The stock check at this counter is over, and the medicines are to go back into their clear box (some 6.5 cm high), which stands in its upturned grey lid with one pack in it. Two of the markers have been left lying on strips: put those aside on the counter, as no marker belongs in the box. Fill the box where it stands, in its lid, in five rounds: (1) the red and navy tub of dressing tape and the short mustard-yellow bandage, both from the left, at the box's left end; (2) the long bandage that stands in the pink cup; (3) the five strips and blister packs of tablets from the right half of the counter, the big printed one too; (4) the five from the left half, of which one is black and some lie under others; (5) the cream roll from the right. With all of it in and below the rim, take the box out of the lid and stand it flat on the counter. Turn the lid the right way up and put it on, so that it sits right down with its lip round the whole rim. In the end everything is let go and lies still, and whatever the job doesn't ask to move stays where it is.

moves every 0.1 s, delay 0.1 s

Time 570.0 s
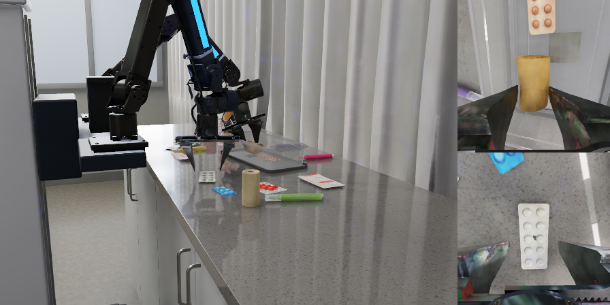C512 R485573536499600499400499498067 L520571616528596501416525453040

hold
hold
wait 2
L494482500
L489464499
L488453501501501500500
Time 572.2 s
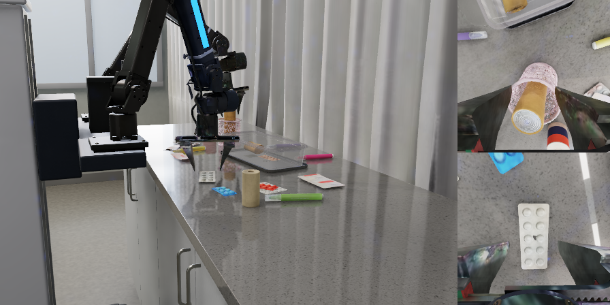C512 R485573536499600499400499498067 L501548648517599501403516484058

L488497524501507503500
L489499521501508503506
L488499525501509503506
L484499535502510504500
L488499523502507503500
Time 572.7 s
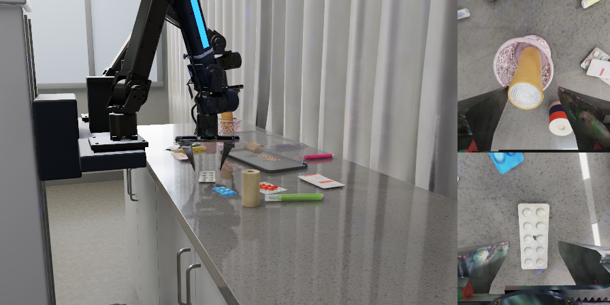C512 R485573536499600499400499498067 L494547664512599500401512497064

L488500521502508503505
L487501527501509504505
L483503537502509504500
L487502524502507503500
L489504521501508503506
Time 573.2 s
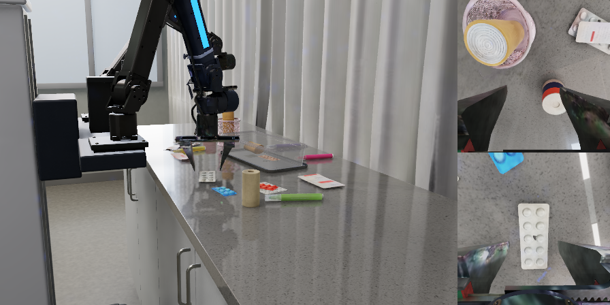C512 R485573536499600499400499498067 L488548676508600500401508508069

L490506524501509503506
L486508528501508504500
L488506523501507503500
L493508515501507503506
L496510510501506502506
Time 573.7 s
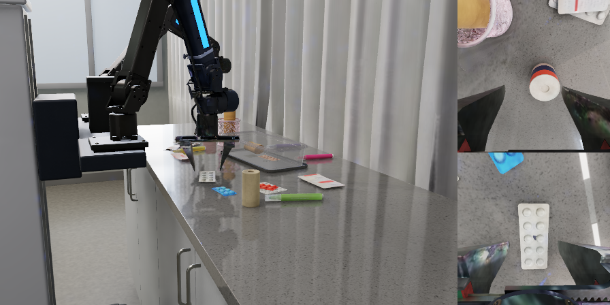C512 R485573536499600499400499498067 L483552687504600499402504520077

L496510508501505502500
L497507508502504502500
L498506508502503502500
L498505507501503501500
L498505507501503501500
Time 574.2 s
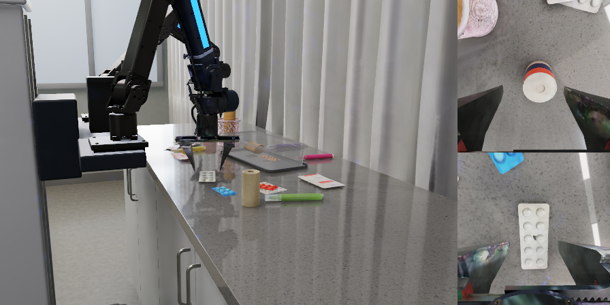C512 R485573536499600499400499498067 L481556689501600499403502526080

L499505507501503501500
L499505506
L499502504
L500500503
L501499502
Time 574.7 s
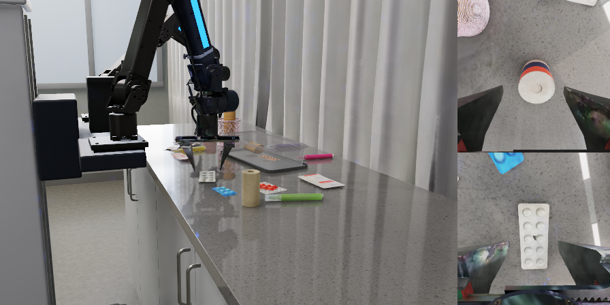C512 R485573536499600499400499498067 L481558690500600498404501529080

L501499502
L500499502
L500499502
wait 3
L501505501
L501511501
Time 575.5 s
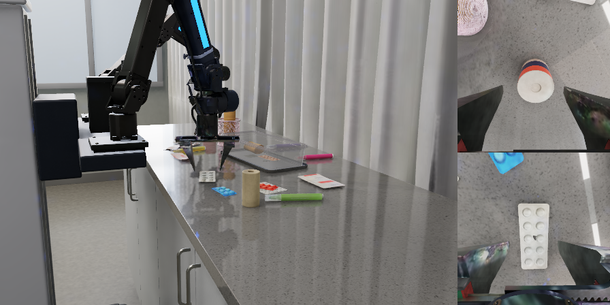C512 R485573536499600499400499498067 L481558691500600499404500529080

L501516500
L500517500
L500515501
L500515501
L500510500501501500460
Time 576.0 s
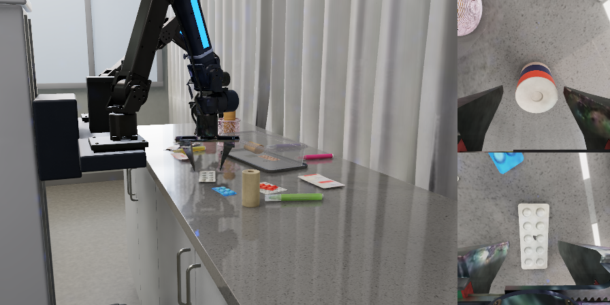C512 R485573536499600499400499498067 L481565691500600499404500529080

L500505500501501500460
L501501501500500500472
L501500501500500500485
L501500500500500500485
L500501499500500500485
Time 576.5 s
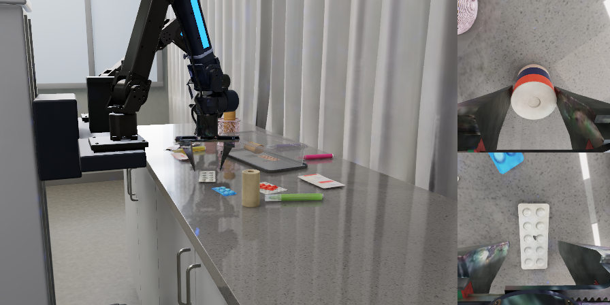C512 R485573536499600499400499498067 L481567691500600500404500529054

L500485499
L500470499
L500473499
L500486500
L499498499
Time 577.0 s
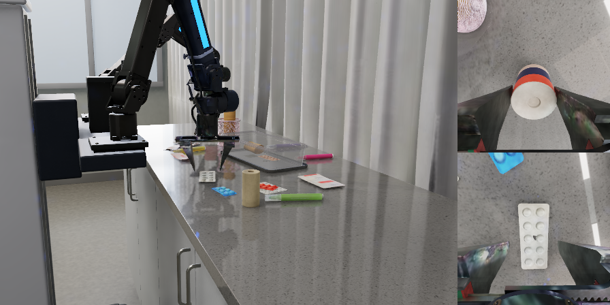C512 R485573536499600499400499498067 L481560692501600501405501530054

hold
hold
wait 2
L501478495500504500490
L502456490499509500490
L506445480500513500490
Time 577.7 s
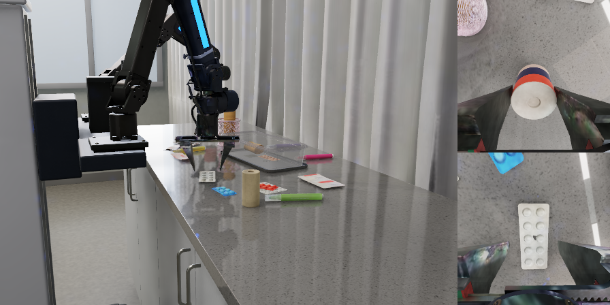C512 R485573536499600499400499498067 L481555690500600500405500532054

L508447471500514499490
L510458460499514501490
L512463456499513501490
L511472458499511500490
L510479463499509500490
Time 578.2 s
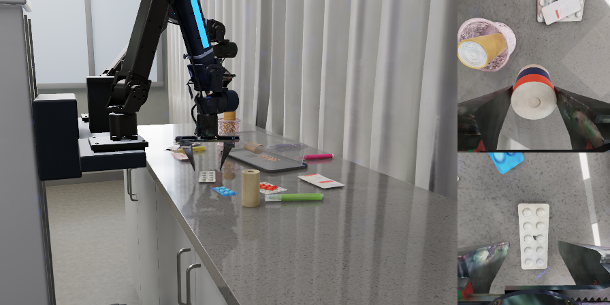C512 R485573536499600499400499498067 L487533673500600500415500553054

L509483466499508500490
L510486465499508499490
L511487463500508499490
L512489463500507499490
L507493477499504499490
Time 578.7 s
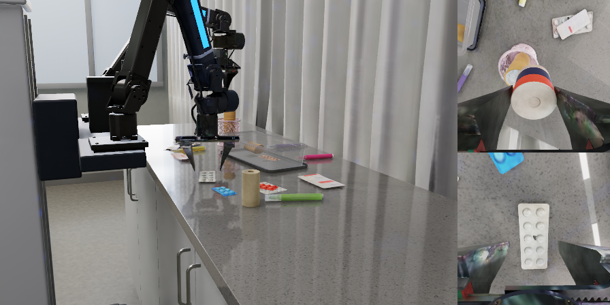C512 R485573536499600499400499498067 L492527658500600500423500563054

L506495478499504499490
L508496473500505499490
L512495463500508499490
L508495475500505499490
L507497478500504500490
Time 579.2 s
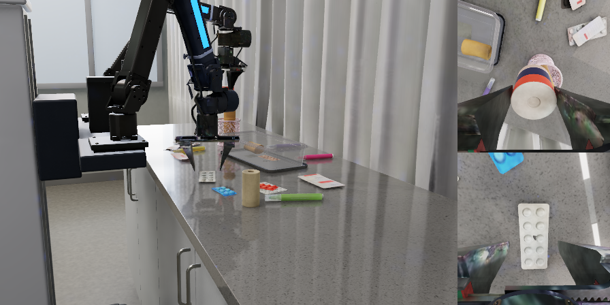C512 R485573536499600499400499498067 L497526643500600500431500572054

L508499473500505500490
L512501463499508499490
L512506461499508500490
L512508464499507499490
L513509465499507499490
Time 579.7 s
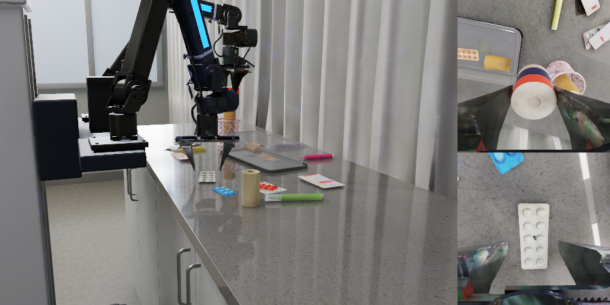C512 R485573536499600499400499498067 L501527628499600500439499579054

L513513466499507499490
L512518467499507499490
L512519468499507499490
L511524473499506499490
L510529477499505499490
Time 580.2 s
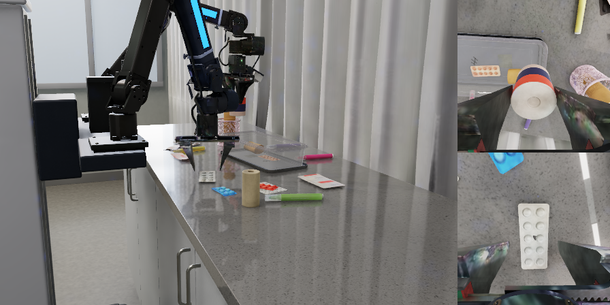C512 R485573536499600499400499498067 L506535615499600500449499586054

L508526484499504499490
L505526491
L503528496
L502530498
L502529499
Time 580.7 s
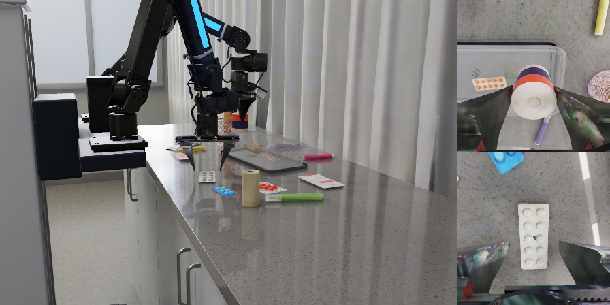C512 R485573536499600499400499498067 L508548609498600500453499588054

L503517499
L502515500
L501516500
L500518500
L501511500
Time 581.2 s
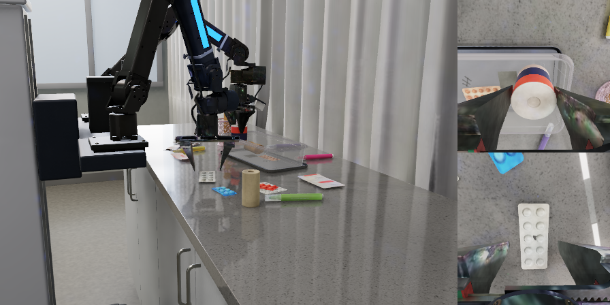C512 R485573536499600499400499498067 L507559609499600500452499588054

L502508500
L502509500
L501510500
L500509501
L501508501
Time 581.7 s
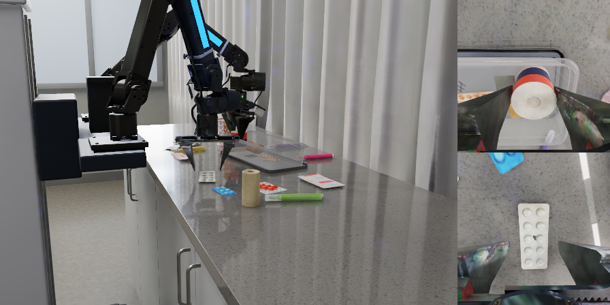C512 R485573536499600499400499498067 L507563610499600500452499588054

L501508500
L500508500
L500505500499500500514
L501502500499500500508
hold
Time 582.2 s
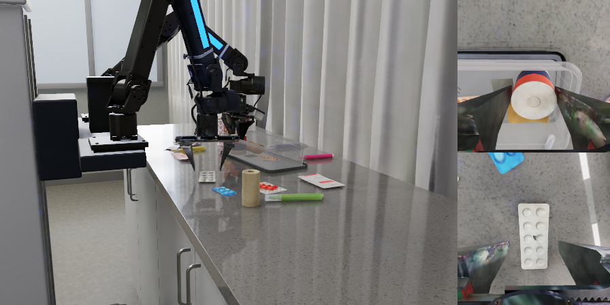C512 R485573536499600499400499498067 L507565610499600500452500588062

hold
hold
hold
hold
hold
hold
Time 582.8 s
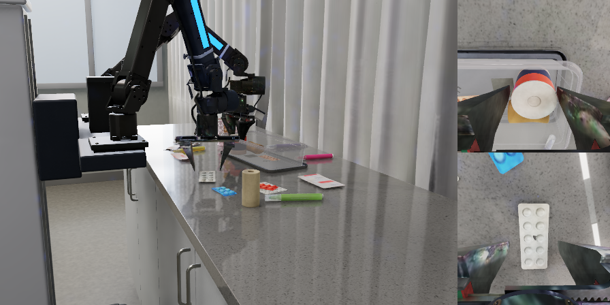C512 R485573536499600499400499498067 L507565610499600499452500588061

hold
L500482500
L499464500500500499500
L497463504503501492500
L496473507506501485500
L493483516509501482500
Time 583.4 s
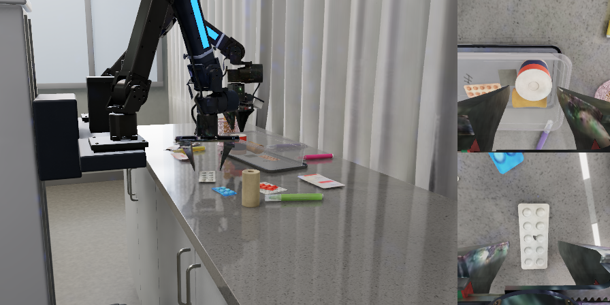C512 R485573536499600499400499498067 L506555610505600501453502588061

L494483522510502479500
L495483528510502478504
L495483530510501478500
L495485530510501478505
L495484530510501478500
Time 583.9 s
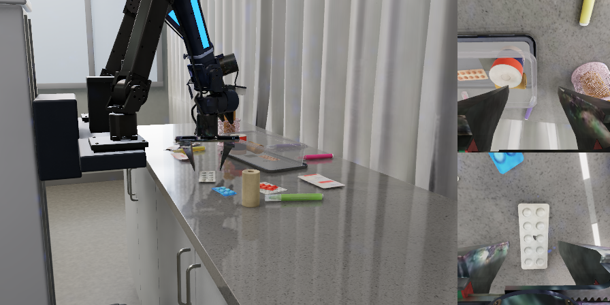C512 R485573536499600499400499498067 L498550621533594514455503590065

L496484531510501478500
L496484531510501478500
L496485531510502477500
L496484531511502477500
L499483530510502477505
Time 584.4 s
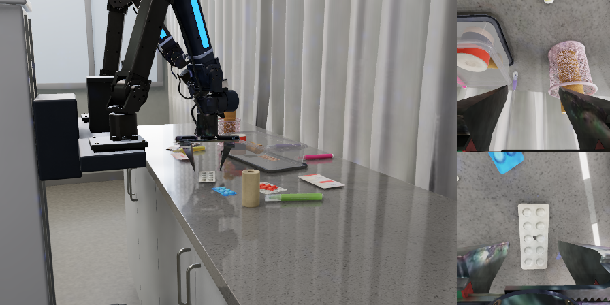C512 R485573536499600499400499498067 L491548635558577525458502591067

L501483527509502479505
L503485519507502484500
L505488515506502486500
L505491514506502487500
L504492513505501488500
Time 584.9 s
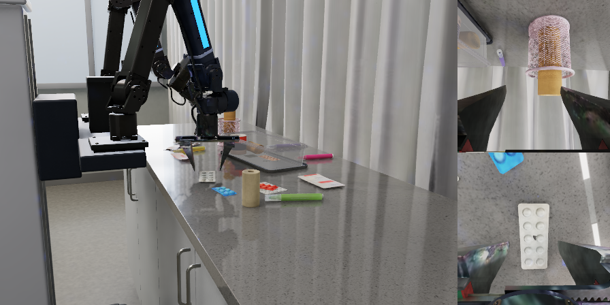C512 R485573536499600499400499498067 L489546646575557533459502591071

L505490511505501489500
L504491508504501491500
L505492506504501490500
L507494505505501489500
L508493505505501488500
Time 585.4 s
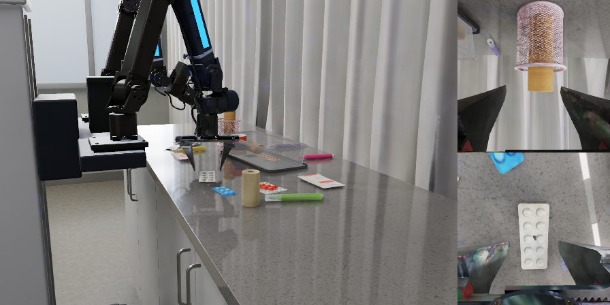C512 R485573536499600499400499498067 L490546650581546536460501591071

L508492506506501487500
L506491504504501490500
L503490501502501494500
L502491500501501497500
L501494499
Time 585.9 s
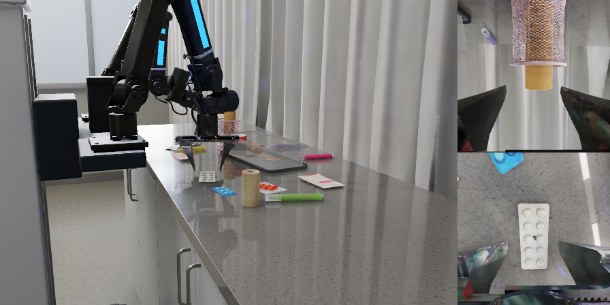C512 R485573536499600499400499498067 L492545652585536537460500592071

L501495499
L500496499
L501496499
L501497500
L501498500
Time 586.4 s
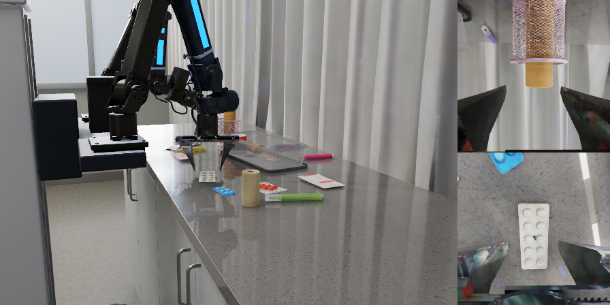C512 R485573536499600499400499498067 L492544652586536537461501592071

hold
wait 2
L508503503
L516507506
L518511507
L518513507
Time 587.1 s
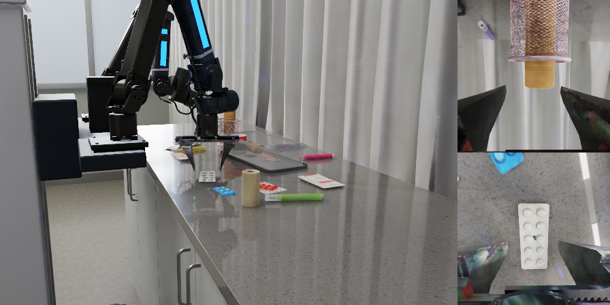C512 R485573536499600499400499498067 L496544654587534537461501592071

L518513507
L518513507
L510510504499500501460
L502507501499500501460
L499505500500500501469
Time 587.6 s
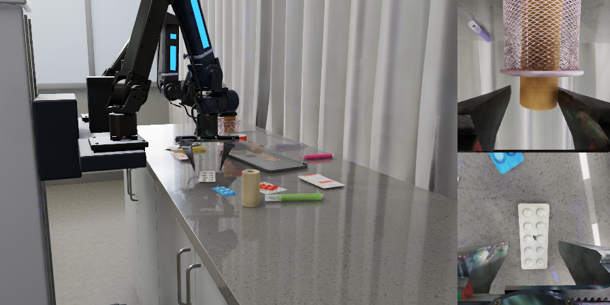C512 R485573536499600499400499498067 L504548657587534537461501592044

L499504500500500501484
L499503500500500501484
L499503500500500501484
L499488500
L499473500
L500454500
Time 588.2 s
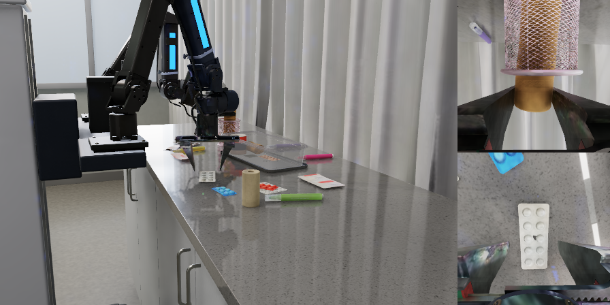C512 R485573536499600499400499498067 L503546657586535537461500592044

L500445500
L499444500
L499446499
L499469498
L499491498
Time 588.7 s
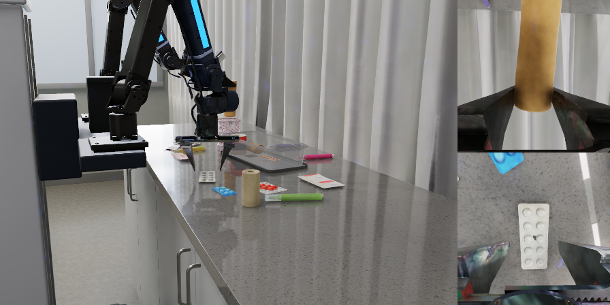C512 R485573536499600499400499498067 L504520657587533536461500592044

L499503499
L500498500
L501495501
L501496501
L501496500
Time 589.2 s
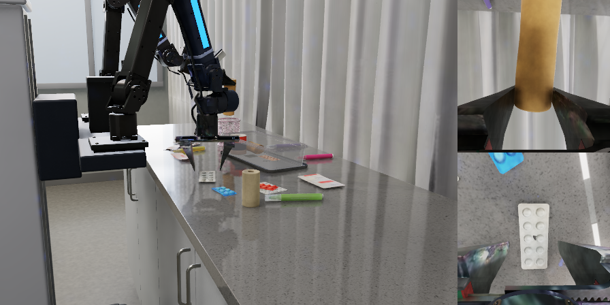C512 R485573536499600499400499498067 L503520657586535536462500592044

L501497500
L501498501
L500499501
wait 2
L501499497492498502490
L501498493484496505490
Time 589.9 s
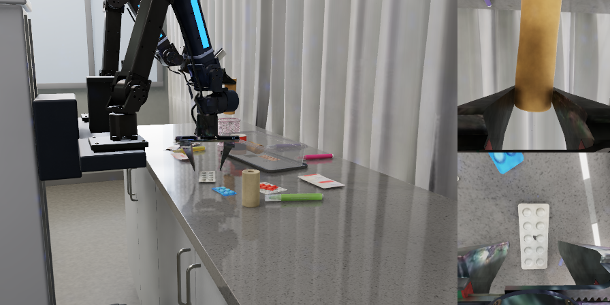C512 R485573536499600499400499498067 L504519657586535536461501592044

L502502486480494507490
L502509481478493509490
L502514479478493510490
L501514479479492509490
L501514479480491509490
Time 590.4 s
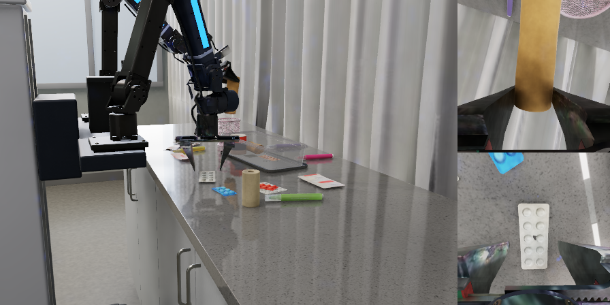C512 R485573536499600499400499498067 L506519650579552531452524584044

L501515479480490510490
L501515480480490511490
L500515480480489511490
L500515480481488511490
L500515479482488511490
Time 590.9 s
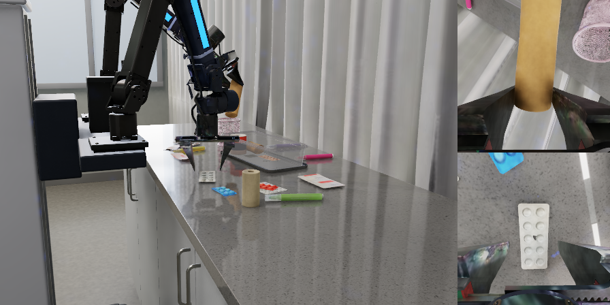C512 R485573536499600499400499498067 L509523640568570523436540565044

L499515480483488512490
L499516480483487512490
L499515480483487513490
L498516479484487513490
L497515478484487513490
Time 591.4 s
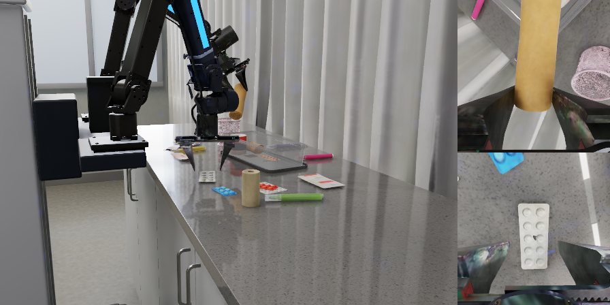C512 R485573536499600499400499498067 L511527631553584514419544540044

L497516478485486514490
L497516478485486514490
L497516478486485515490
L496515478486485515490
L495515479487485516490
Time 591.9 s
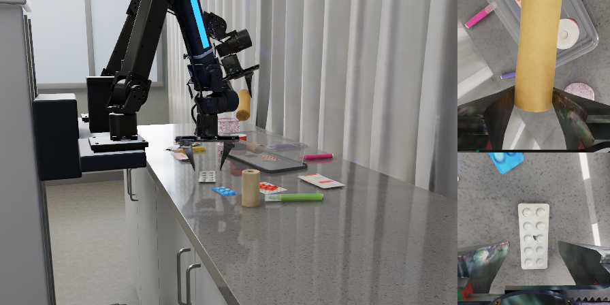C512 R485573536499600499400499498067 L514532621536593503407535511044

L495515479488485517490
L494516479489485517490
L493516478489485518490
L493516479490484518490
L492516479490484519490
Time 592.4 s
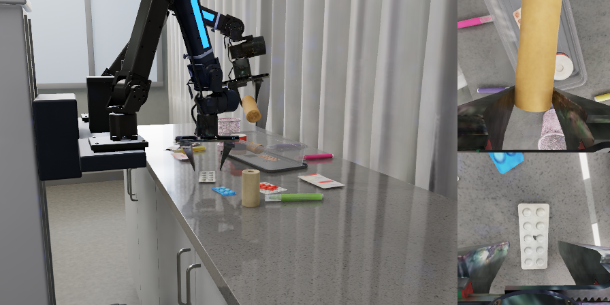C512 R485573536499600499400499498067 L517537611516598491403514482044

L492516479491484519490
L491516479492485520490
L490516480493485521490
L489520480494487519490
L488524480496489517490
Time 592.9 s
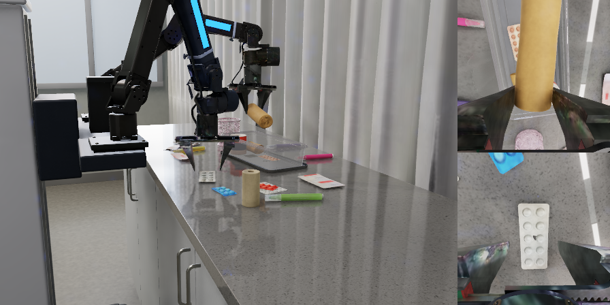C512 R485573536499600499400499498067 L520542603500598481408492461044

L486529488499494513490
L483532496502497510490
L485533502504499508490
L488532504505500506490
L488533503505500506490
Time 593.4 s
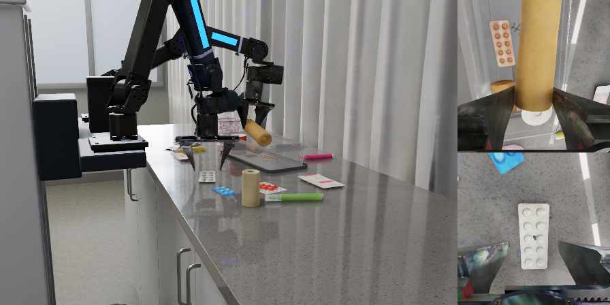C512 R485573536499600499400499498067 L517555599489598481413482455044

L486535503505500506490
L487532503505501506490
L488529503505501506490
L488521503504500505490
L488517503504500505490
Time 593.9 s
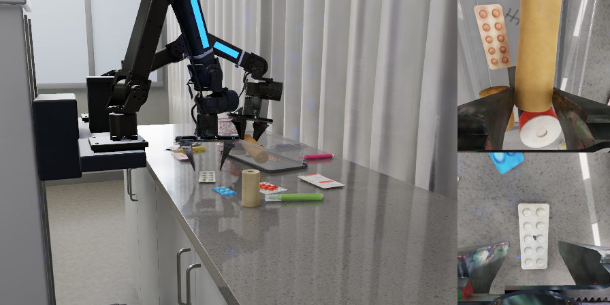C512 R485573536499600499400499498067 L515567600486598487413482454044

L490512503504500505514
L491508504503500505508
L489507504502500505505
L489504503502500505500
L490504503501500505500
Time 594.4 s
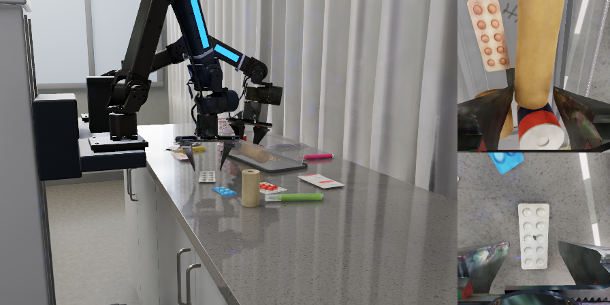C512 R485573536499600499400499498067 L515570600486598489413482454052

L490503502501500504500
L493488503501500504500
L499471504
L504459505
L502459506
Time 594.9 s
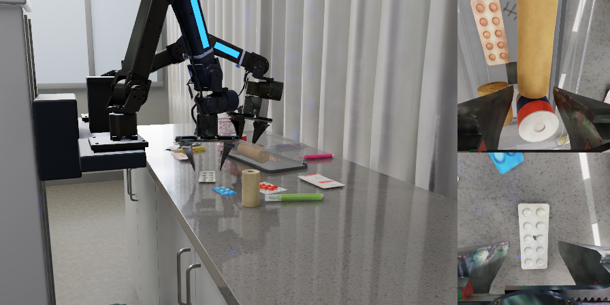C512 R485573536499600499400499498067 L515564601484598489414481453052

L498476504
L492495502500501504500
L493503501500501503500
L497502501
hold
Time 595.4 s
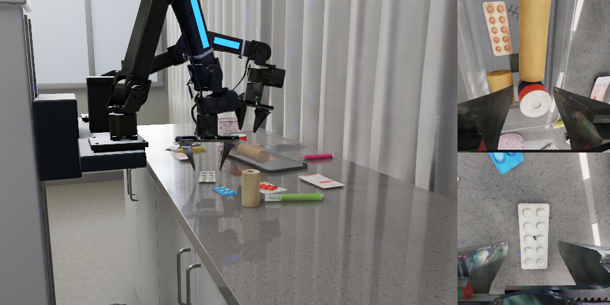C512 R485573536499600499400499498067 L515555602482598490414480453052

hold
hold
hold
R501503500
R501506500
R501508500
